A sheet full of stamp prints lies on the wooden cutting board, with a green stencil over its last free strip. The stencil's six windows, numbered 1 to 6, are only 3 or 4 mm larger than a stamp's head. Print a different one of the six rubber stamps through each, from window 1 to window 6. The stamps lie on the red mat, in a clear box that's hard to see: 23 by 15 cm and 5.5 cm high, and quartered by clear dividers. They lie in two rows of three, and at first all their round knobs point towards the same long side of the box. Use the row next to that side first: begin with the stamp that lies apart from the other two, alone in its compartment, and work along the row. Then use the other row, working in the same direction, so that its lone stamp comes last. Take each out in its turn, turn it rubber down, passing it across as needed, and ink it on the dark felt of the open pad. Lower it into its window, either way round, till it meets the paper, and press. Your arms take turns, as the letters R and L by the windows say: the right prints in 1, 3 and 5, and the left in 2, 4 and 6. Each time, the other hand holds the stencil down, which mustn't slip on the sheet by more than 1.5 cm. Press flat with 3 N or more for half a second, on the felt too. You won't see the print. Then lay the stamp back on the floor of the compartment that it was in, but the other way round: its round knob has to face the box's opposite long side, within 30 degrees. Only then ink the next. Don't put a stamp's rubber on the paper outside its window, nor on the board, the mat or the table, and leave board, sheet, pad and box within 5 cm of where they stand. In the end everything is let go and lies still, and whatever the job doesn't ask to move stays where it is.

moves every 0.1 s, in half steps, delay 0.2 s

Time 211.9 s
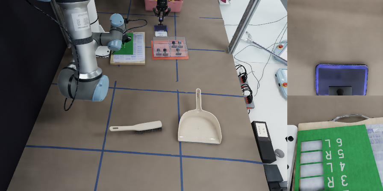C555 R469741535503589545600500493000 L537732589500598482600500503023

L321490433
L300496427
L290496423
L286498422
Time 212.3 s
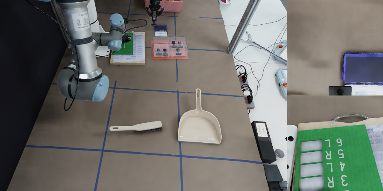C555 R469741535503589545600500493000 L519730582500598482600500503023

L283498420
R500510500 L281498420
R502518500 L281498420
R502526500 L288498421
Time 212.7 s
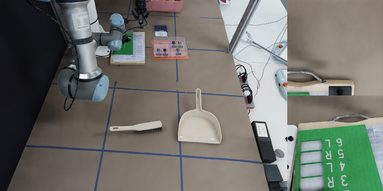C555 R469741535503589545600501493000 L493730572500598482600500503023

R500530500 L294498423
R500526498 L327500435
R498520498 L358504446
R498514498 L403516463
